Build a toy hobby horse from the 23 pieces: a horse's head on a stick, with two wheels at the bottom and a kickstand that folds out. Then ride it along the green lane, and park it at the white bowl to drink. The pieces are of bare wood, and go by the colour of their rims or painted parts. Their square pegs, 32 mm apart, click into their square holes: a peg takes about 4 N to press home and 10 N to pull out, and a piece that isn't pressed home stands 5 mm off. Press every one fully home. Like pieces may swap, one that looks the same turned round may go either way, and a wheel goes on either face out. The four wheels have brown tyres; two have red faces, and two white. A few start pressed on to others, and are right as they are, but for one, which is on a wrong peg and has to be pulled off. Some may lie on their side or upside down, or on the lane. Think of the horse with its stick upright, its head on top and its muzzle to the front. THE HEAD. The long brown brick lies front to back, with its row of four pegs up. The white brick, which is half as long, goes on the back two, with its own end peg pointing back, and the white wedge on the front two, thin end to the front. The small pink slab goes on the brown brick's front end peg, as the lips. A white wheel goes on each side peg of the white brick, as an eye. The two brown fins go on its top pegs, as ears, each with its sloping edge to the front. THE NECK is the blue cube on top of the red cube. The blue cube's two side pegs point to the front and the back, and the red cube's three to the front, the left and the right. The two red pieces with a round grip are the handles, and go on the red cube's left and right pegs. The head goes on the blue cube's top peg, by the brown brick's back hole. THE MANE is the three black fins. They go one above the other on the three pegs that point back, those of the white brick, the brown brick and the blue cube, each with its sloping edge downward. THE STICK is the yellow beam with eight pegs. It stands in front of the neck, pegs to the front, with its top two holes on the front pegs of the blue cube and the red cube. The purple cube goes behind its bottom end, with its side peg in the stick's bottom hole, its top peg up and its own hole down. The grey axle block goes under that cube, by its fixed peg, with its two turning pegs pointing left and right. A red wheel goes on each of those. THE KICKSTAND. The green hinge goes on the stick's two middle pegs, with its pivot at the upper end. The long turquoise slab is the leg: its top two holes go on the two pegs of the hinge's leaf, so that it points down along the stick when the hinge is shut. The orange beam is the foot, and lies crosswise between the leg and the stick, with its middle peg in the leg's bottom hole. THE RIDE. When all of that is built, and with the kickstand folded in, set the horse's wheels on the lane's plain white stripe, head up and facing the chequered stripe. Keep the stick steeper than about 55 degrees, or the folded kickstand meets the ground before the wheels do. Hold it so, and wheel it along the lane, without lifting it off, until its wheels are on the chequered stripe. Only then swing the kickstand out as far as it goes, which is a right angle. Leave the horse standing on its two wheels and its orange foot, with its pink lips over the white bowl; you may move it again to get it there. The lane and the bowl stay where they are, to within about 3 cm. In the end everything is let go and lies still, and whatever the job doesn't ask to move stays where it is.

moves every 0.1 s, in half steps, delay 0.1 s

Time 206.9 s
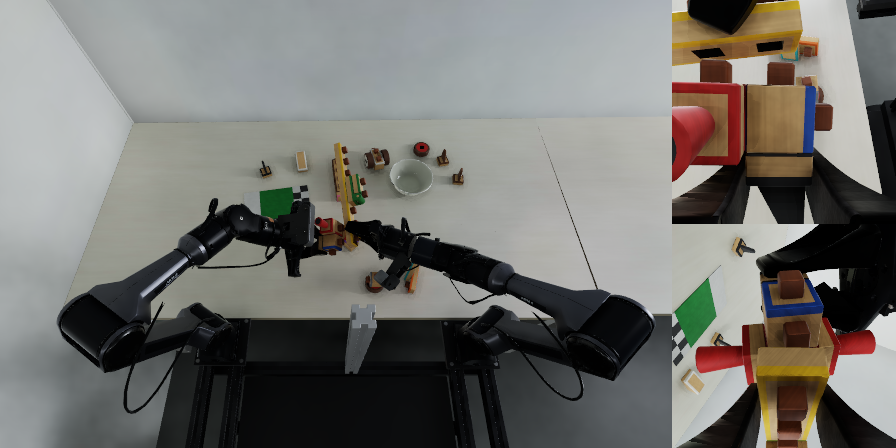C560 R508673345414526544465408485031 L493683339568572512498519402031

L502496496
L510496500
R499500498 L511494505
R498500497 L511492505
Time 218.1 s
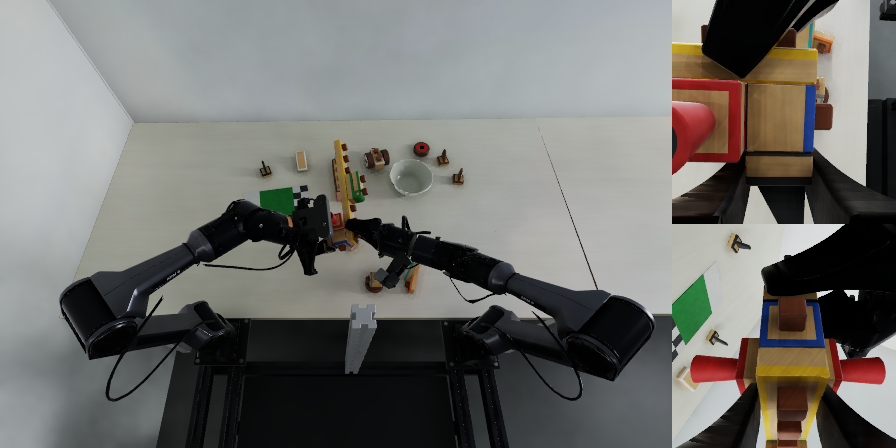C560 R508671345414524545465408484031 L497679339557580518512513402031

R502504499 L492512496
R502504499 L492512496
R500504497 L492512496
R502504499 L492512496
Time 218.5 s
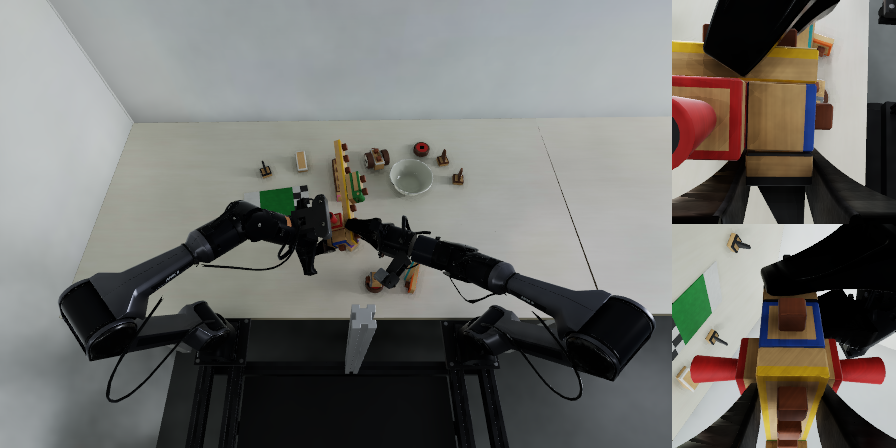C560 R508671346414524545465408484031 L497679339558579517512513402031

R502504499 L492512496
R500504497 L492512496
R500504497 L492512496
R502504499 L492512496498502504521
R502504499 L492512496498502504521
R500504497 L492512496498502504517
L494520482496506508500
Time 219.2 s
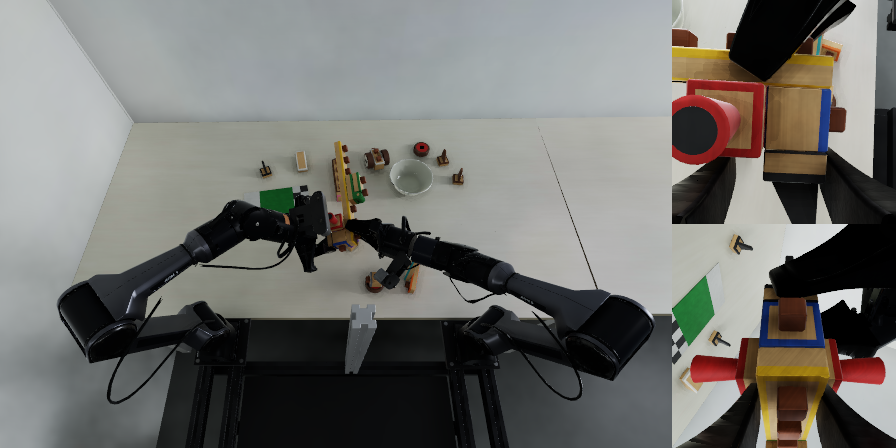C560 R508672345414525545465407485031 L496678341559578520515514402051

L494520482496506508500
L496518483495506506500
L495514486496506505500
R500494503 L492496489498504504500
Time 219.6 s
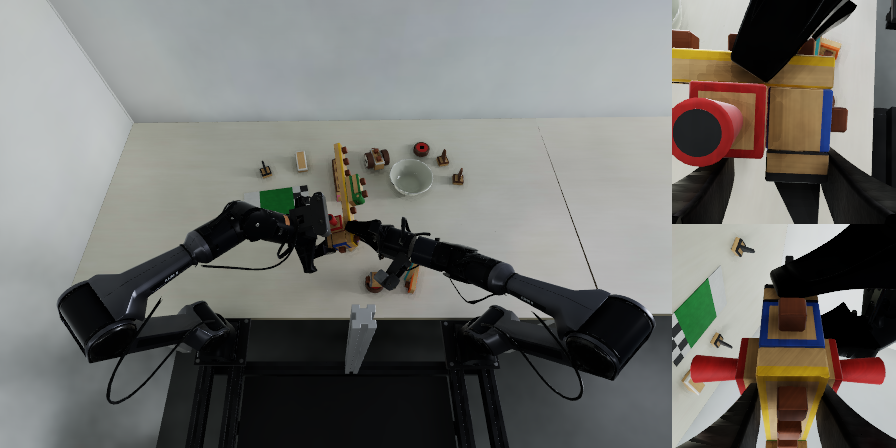C560 R508673345414526544465408486031 L496678340559578520514514402051

R500492503504500502490 L489480491498502501500
R500488510501502504490 L475452486
R499484516499504506490 L461432483502504499500
R503466557485520520490 L482404481515510494500
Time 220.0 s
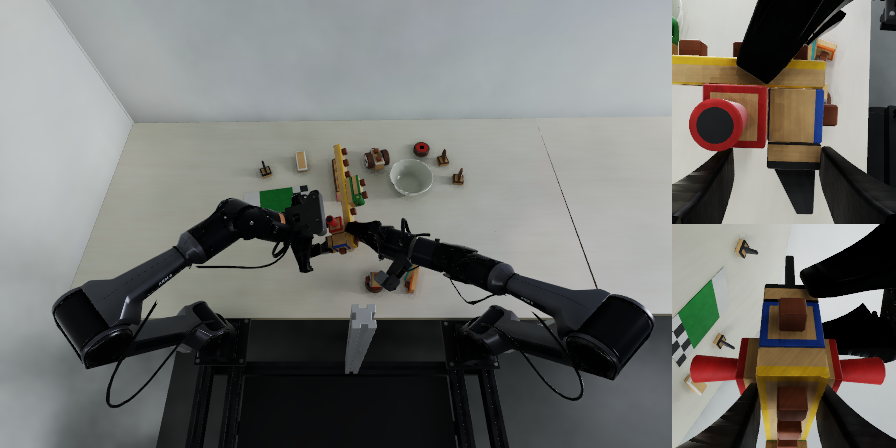C560 R508674345414527544464408486031 L494673340560578520514515402051

R509446596474536536490 L505390477525520490500
R520426628464548553490 L523386474530524486500
R529416641461554562490 L526388471531524485500
R538414637460554568490 L522396469528520485500
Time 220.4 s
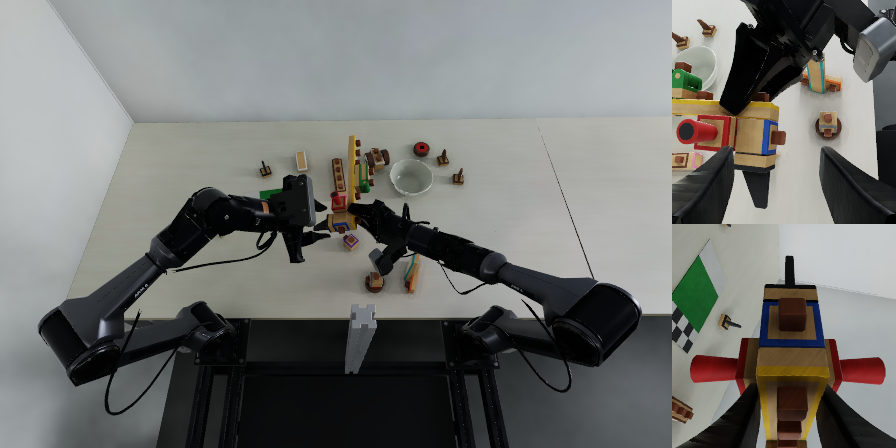C560 R510671358420523555476403506031 L495653339568568527509529405051

R547414631462552571490 L520404469524518485500
R557416622467550575490 L515416472520514486500
R564418614468548576490 L513426474515512487500
R570416602473546580490 L510440476510508486500
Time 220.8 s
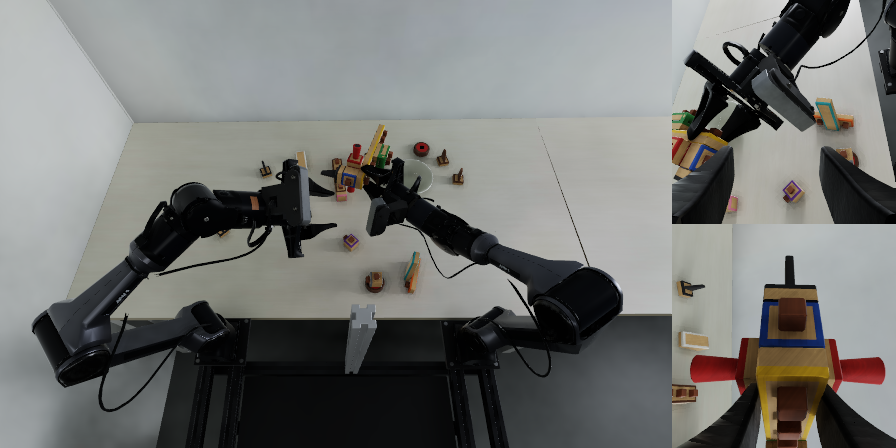C560 R518663380436513575519408533031 L498634335578554531506543410051

R576414596476544583490 L509448481506506488500
R582414584481542584490 L510460486500502490500
R585414575484540588490 L510470490495500489500
R587414563488538590490 L510486497489496491500
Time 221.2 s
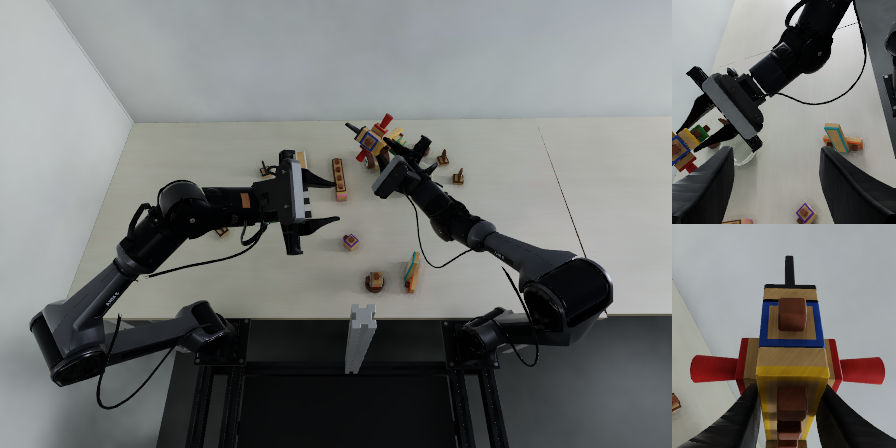C560 R529655393453505588562431537031 L499626333582547532509546412051

R590414554490536590490 L512498504484494492500
R593414542496534591490 L513510508478490493500
R595414533499532592490 L514522512474490494500
R595414523504530593490 L516534518469486495500
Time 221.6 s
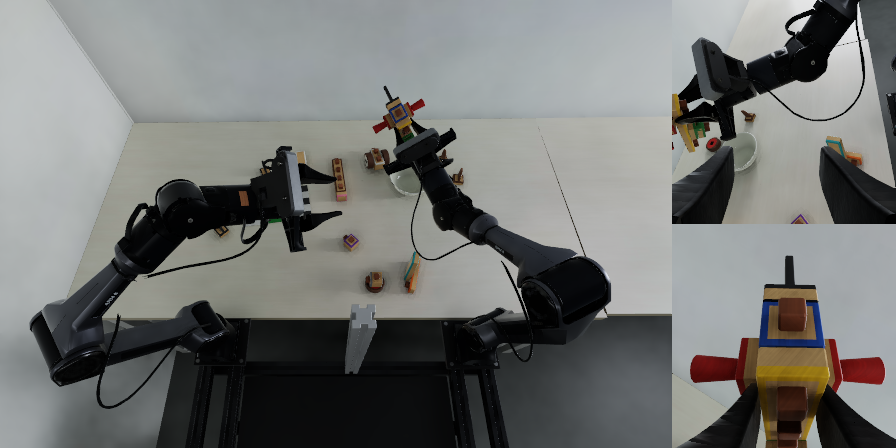C560 R540649399469498595589465528031 L500624334583544534515540410051

R596412515507528593490 L519544523468486496500
R595412506510526593490 L521546529464482494500
R595412499513526594490 L522546534463480492500
R590414492516524594490 L525536539461478486500
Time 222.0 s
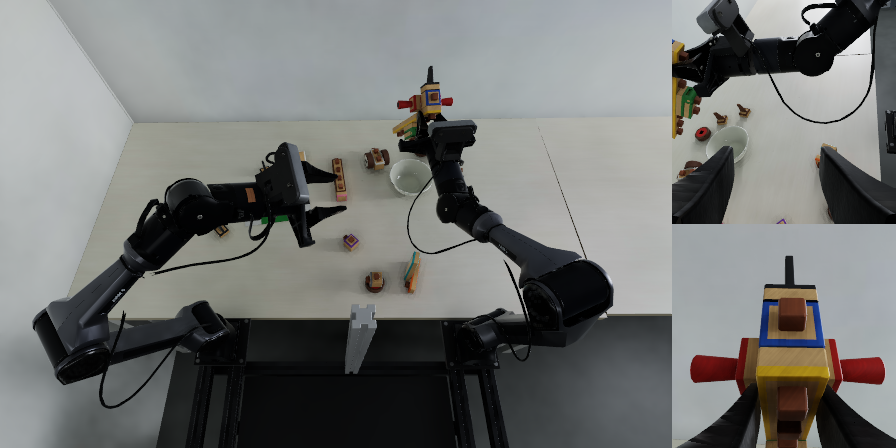C560 R552643402488493599598512513031 L501627338582545535526526407051

R588418489518524595490 L530528542462476481500
R577422484520520594490 L535500549464474469500
R568424479522518593490 L539484558463472462500
R552426473523512591490 L544452572463470448500
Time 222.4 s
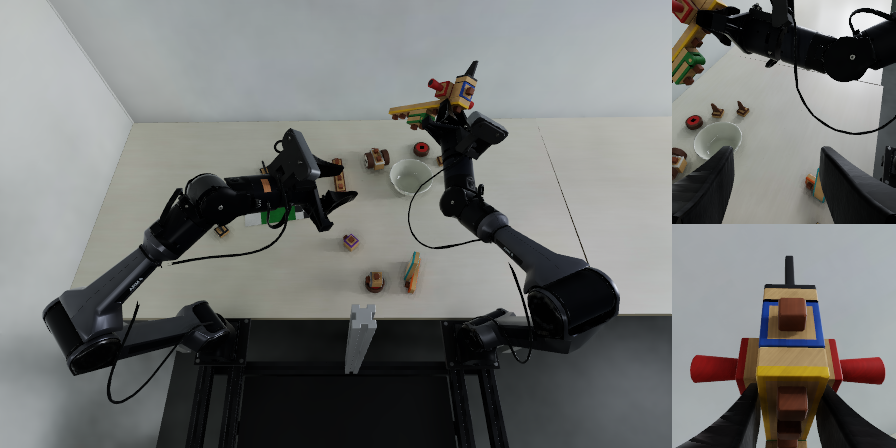C560 R564636402508489599578563501031 L506628347582540541544502410051

R538426471524508589490 L546422582465466434500
R516428471522502575490 L543392585470468423500
R501432470521498564490 L537376584473468416500
R485436472520494552490 L526378585473472414500
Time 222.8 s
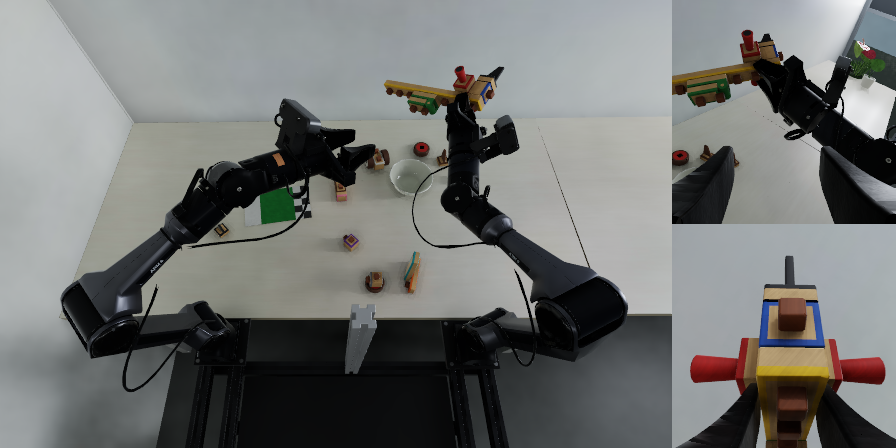C560 R566630398515488598546589503031 L513611362583512554555468423051

R477438475518490546490 L515386587472472409500
R468442479515488541490 L508422590469474412500
R462446481515486538490 L502452596464474411500
R455454485513484535490 L494502602459474414500
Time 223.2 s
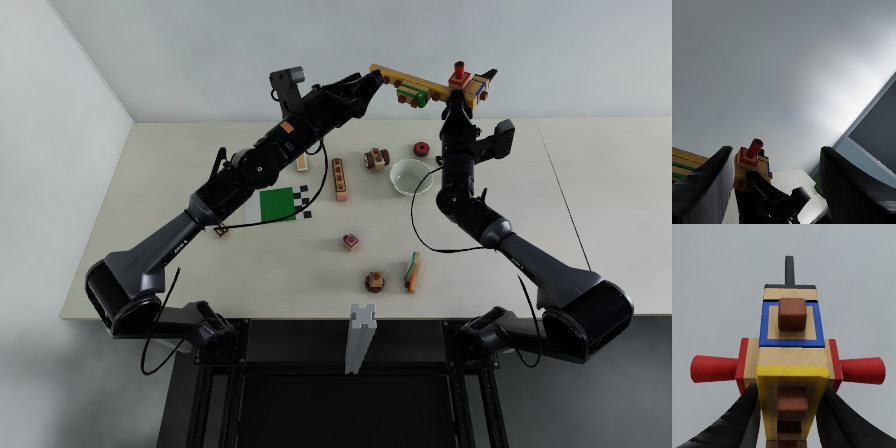C560 R559627395511488599527596509031 L513594378569481570542432440051

R450460489510482532490 L489540606454474418500
R450462491511482529490 L483584600453472428500
R448466495509482526490 L478614597454468435500
R452472498507484520490 L478626577460470450500
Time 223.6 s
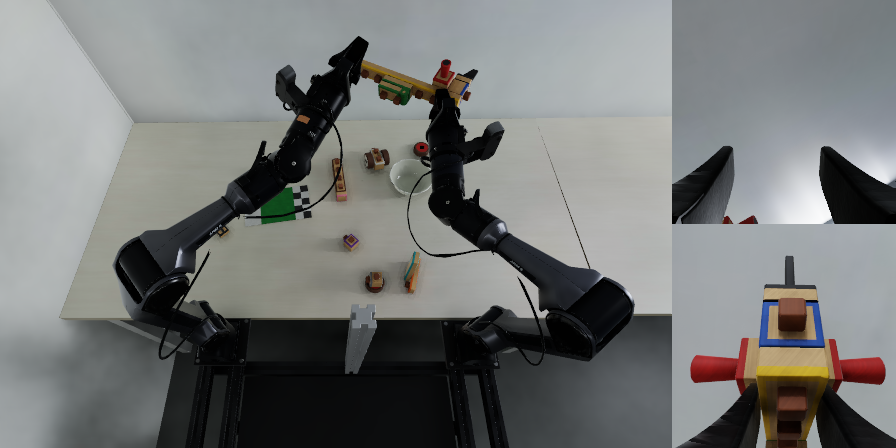C560 R550625394503487599511599513031 L507601395542473586513407465051

R456476500506486515490 L480626558466474463500
R467476502506488513490 L488604538474480477500
R476474500507492510490 L493584525480486485500
R486472500507494507490 L504558512485494493500
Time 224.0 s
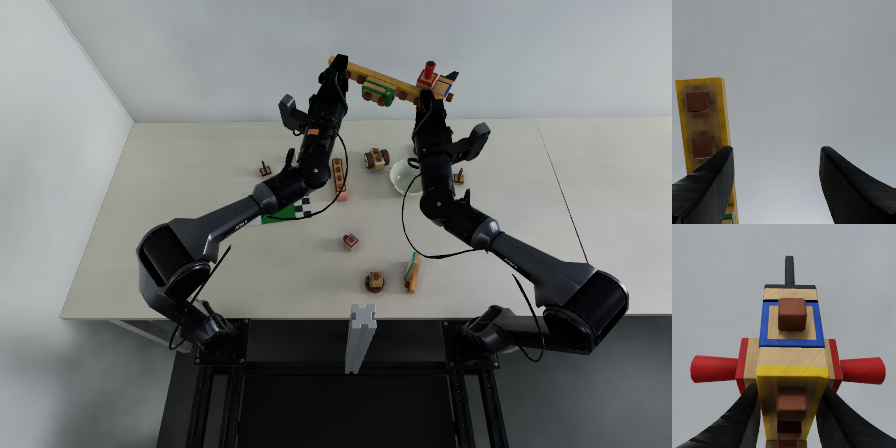C560 R543626394496488599505599513031 L501616404523480595499402480051

R494470499506498505490 L512538504492500499500
R499470498506498505490 L519528499494504502500
R500470500508500504490 L520526498495506503500
R503472500506500505490 L522526499495506506500
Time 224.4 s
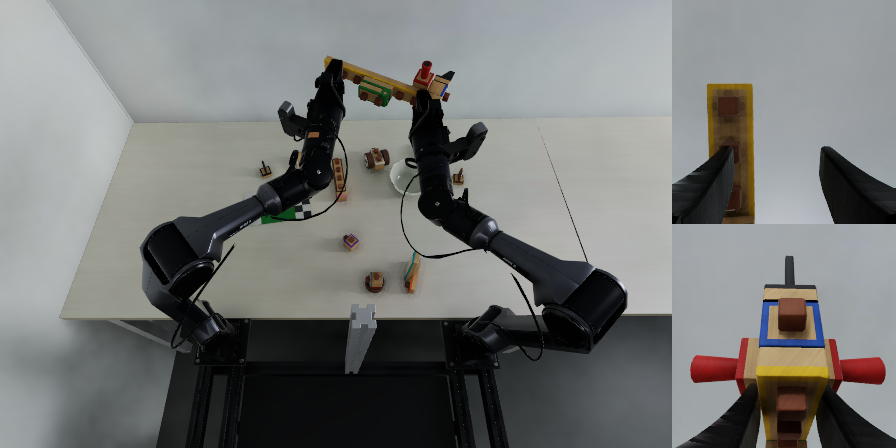C560 R542625394496488599505599513031 L500618404520481596496402481051

R503472500506500505490 L523526498495506506500
R502476499506500505490 L520520498496504505500
R502484499 L516514498498504504500
R502490499 L509508499
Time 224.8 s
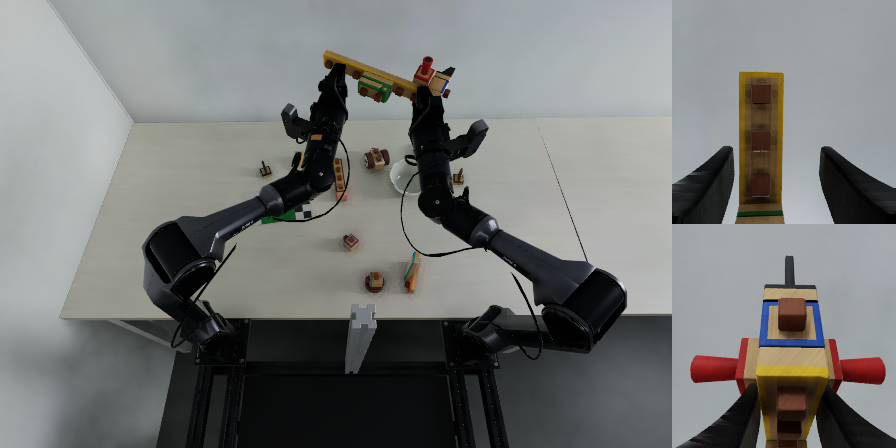C560 R542623394495486599503599515031 L502620404522483596497402483051

R502494499 L503504500
R503496498
R502498499
hold
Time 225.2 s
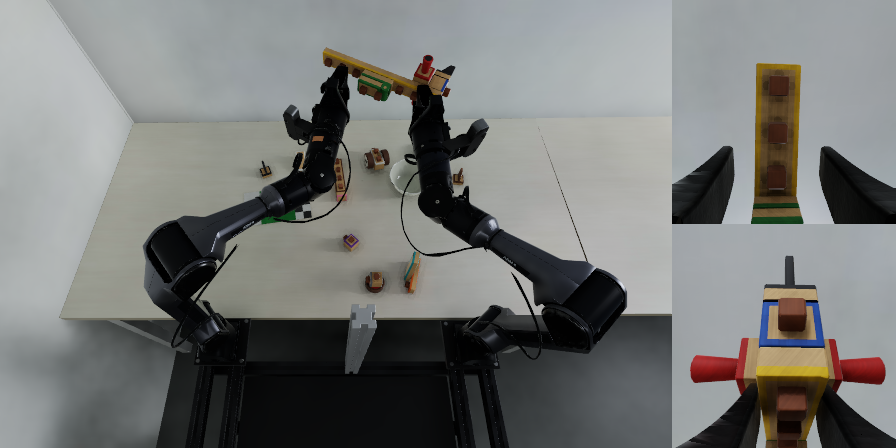C560 R542622394495485599502599515031 L503622404523484596498401484051

L496496515498498501500
L494494529495494503500
L497490541497494502500
L496488547
L498488543
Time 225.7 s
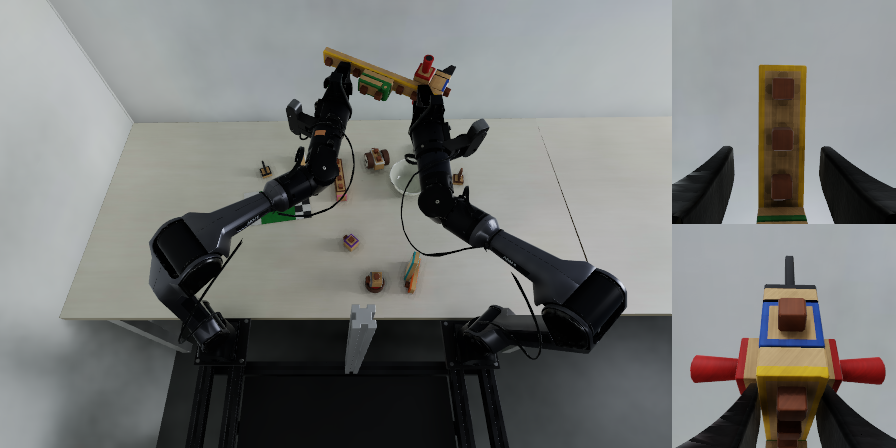C560 R542622394496485599502599515031 L504621408522486596501401485051

L499490537
L498490528
L497490520
L495490513
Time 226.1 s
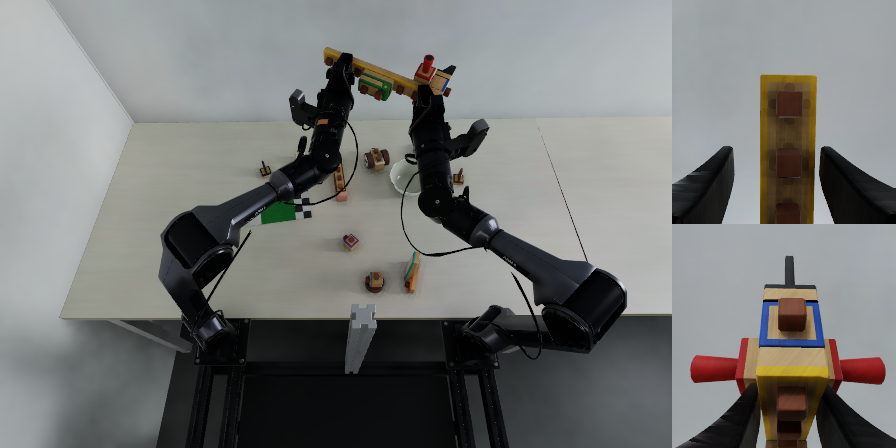C560 R542622394496485599502599516031 L505621414522486597501401485051

L493492507
L492492506
L493492505
L493492505
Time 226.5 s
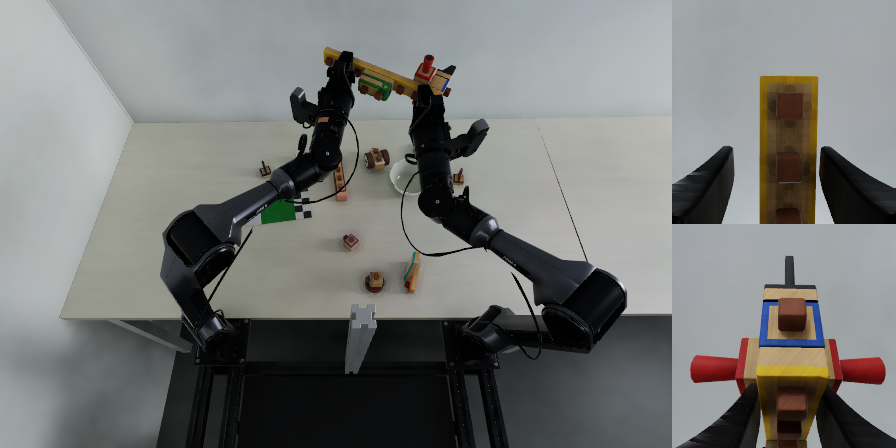C560 R542622394496485599502599516031 L505621414522486597501401485051

L495494503
L496496501
hold
hold
